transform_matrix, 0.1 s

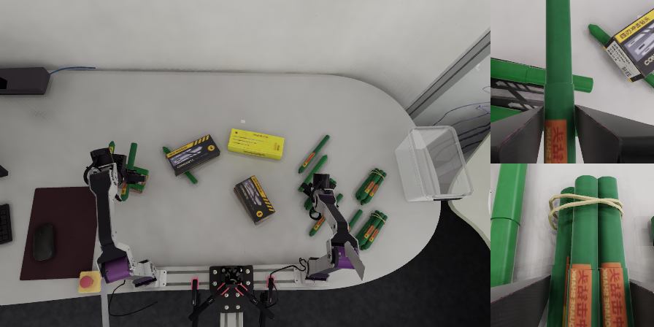R 308 -363 18, 31 -27 -91, -65 -76 0, 56. L 354 368 168, 39 -4 -92, -9 -100 0, 24. Camera -7 14 1301, 33 -6 -94, -2 -100 5
right matrix: 0.694 -0.648 0.314 0.308 -0.589 -0.762 -0.270 -0.363 0.414 0.002 -0.910 0.018; gripper: 0.056
left matrix: 0.918 -0.091 0.387 0.354 -0.083 -0.996 -0.036 0.368 0.388 0.001 -0.921 0.168; gripper: 0.024

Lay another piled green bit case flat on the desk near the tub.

right matrix: 0.694 -0.648 0.314 0.308 -0.589 -0.762 -0.270 -0.362 0.414 0.002 -0.910 0.016; gripper: 0.068
left matrix: 0.918 -0.087 0.388 0.357 -0.060 -0.995 -0.082 0.341 0.393 0.052 -0.918 0.171; gripper: 0.000
